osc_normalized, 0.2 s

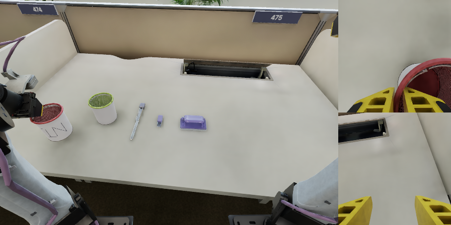R 346 -423 354, 63 -27 -73, -33 -94 7, 43. L 296 448 134, 48 1 -88, 9 -100 3, 8. Camera -89 33 505, 72 -1 -70, -1 -100 0

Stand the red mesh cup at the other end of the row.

[0.000, 0.000, 0.000, 0.000, 0.000, 0.000, 0.09, -0.041, -0.062, -0.011, -0.030, 0.028, 0.002, 0.96]
